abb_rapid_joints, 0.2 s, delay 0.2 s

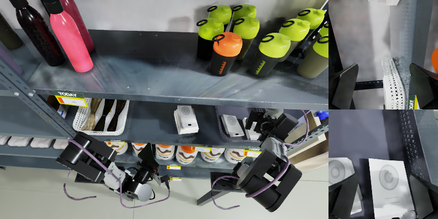R joints -39 61 21 8 -29 -16, 276 -437 87, 89 -9 -45, -10 -100 0, 86. L joints -110 101 12 53 -82 55, 99 82 73, 89 -45 -8, -6 4 -100, 87. Camera -177 1 820, 56 3 -83, 6 -100 0
T_ROB_R: MoveAbsJ [-38.9,60.6,21.2,8.2,-29.4,-16.4], vmax, fine, tool0;
T_ROB_R: g_MoveTo 86.3;
T_ROB_L: MoveAbsJ [-110.4,100.5,12.4,52.6,-82.2,55.0], vmax, fine, tool0;
T_ROB_L: g_MoveTo 86.6;

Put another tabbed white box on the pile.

T_ROB_R: MoveAbsJ [-43.4,62.0,20.5,8.0,-36.1,-21.1], vmax, fine, tool0;
T_ROB_R: g_MoveTo 86.7;
T_ROB_L: g_MoveTo 87.0;
